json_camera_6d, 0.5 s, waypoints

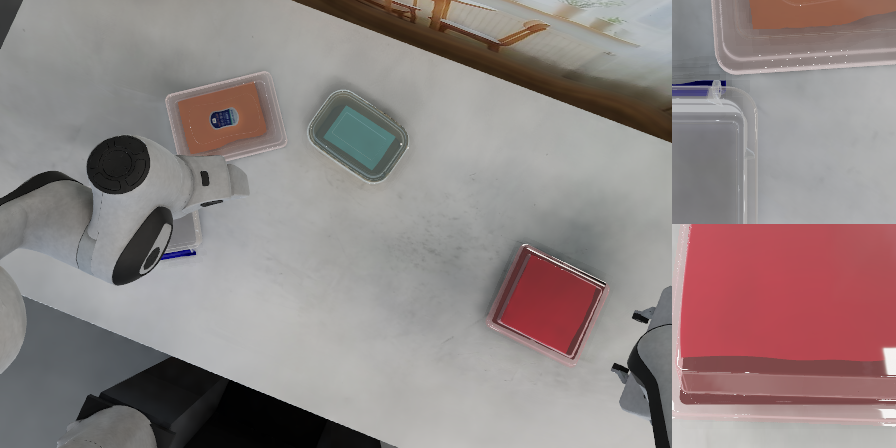R 468 189 841, -22 -2 98, 41 -91 8, 77. L -233 -39 869, 3 10 99, 98 -17 -1, 36. Camera 973, 0 -9 -100
{"right": {"position": [0.468, 0.189, 0.841], "rotation": [-0.886, -0.416, -0.205, 0.410, -0.909, 0.076], "gripper": 0.077}, "left": {"position": [-0.233, -0.039, 0.869], "rotation": [-0.172, -0.980, 0.100, 0.985, -0.174, -0.011], "gripper": 0.036}}

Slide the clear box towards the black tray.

{"right": {"position": [0.468, 0.189, 0.841], "rotation": [-0.886, -0.416, -0.206, 0.410, -0.909, 0.076], "gripper": 0.078}, "left": {"position": [-0.246, -0.028, 0.864], "rotation": [-0.166, -0.982, 0.087, 0.986, -0.165, 0.012], "gripper": 0.037}}
